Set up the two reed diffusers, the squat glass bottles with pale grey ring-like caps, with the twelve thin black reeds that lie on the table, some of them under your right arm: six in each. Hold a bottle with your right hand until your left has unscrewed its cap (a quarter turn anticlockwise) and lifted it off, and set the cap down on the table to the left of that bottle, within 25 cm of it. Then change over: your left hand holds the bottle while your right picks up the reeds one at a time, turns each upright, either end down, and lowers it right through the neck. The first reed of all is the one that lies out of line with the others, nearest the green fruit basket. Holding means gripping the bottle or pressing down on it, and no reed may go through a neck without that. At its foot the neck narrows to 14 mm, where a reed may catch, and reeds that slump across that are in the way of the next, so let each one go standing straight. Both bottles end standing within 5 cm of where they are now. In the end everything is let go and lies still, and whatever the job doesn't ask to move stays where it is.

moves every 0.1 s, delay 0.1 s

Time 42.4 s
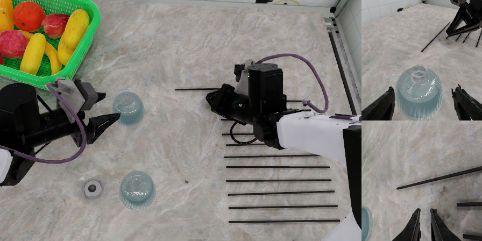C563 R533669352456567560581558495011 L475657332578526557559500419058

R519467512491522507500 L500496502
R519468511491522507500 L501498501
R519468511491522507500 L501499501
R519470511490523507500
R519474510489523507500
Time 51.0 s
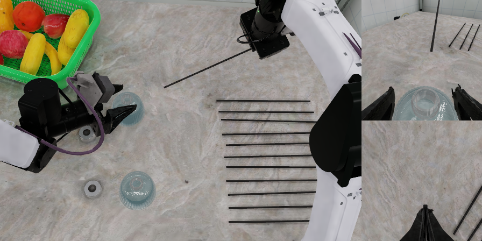C563 R558645373517592536545525415003 L483661340582519554555501417058

R486444511522489490500
R481440510524488490500
R479438509525487489500
R483443508523489490500
R479438507525488490500
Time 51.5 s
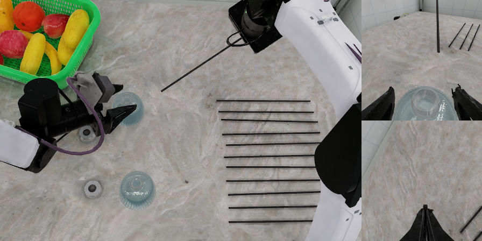C563 R550634374518583552560533427003 L483661340582519554555501417058

R478434505527488490500
R482440504524490491500
R478435502526489491500
R476433501527488491500
R480439499524490492500
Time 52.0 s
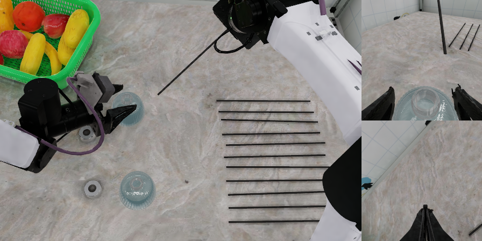C563 R540624373516571569575537445003 L483661340582519554555501417058

R477435497526489492500
R476433495527489492500
R480438495525491493500
R477434492527490494500
R475433490528489494500
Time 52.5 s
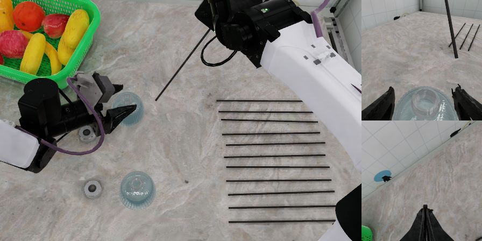C563 R530614369509557581586536465003 L483661340582519554555501417058

R480438489525491495500
R476434487527490495500
R476433484528490495500
R480438484526491496500
R478436481527490496500
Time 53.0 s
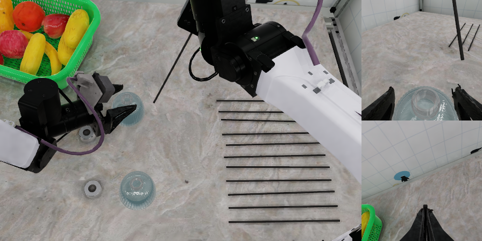C563 R520607364501544590593532483003 L483661340582519554555501417058

R477434479528490496500
R482438480525492498500
R479437476526491498500
R480437473527490498500
R484442475525491499500
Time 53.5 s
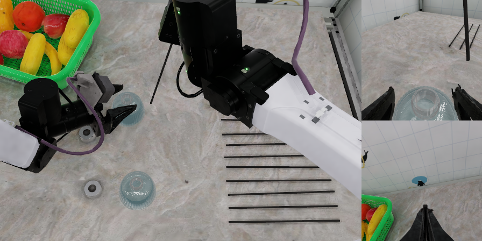C563 R509599356488528595597522505003 L483661340582519554555501417058

R482441471526490499500 L500500500500500500495
R481441468528489499500 L500500500500500500495
R486445472525491500500 L500500500500500500493
R485446470526490501500 L500500500500500500493
R486446470526490501500 L500500500500500500493
